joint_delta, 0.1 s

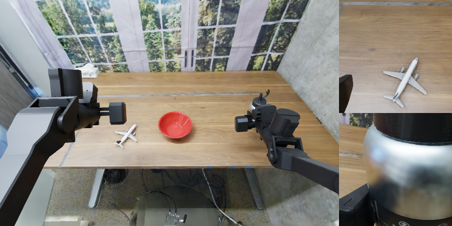R joints -7 84 37 33 0 -12, 433 -306 184, 96 -13 -25, -7 -97 21, 49. L joints 1 71 73 -44 -1 0, 354 260 282, 75 3 -66, 3 -100 -1, 86. Camera -4 43 650, 69 0 -73, -2 -100 -1

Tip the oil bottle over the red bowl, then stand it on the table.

R418495467518497575468
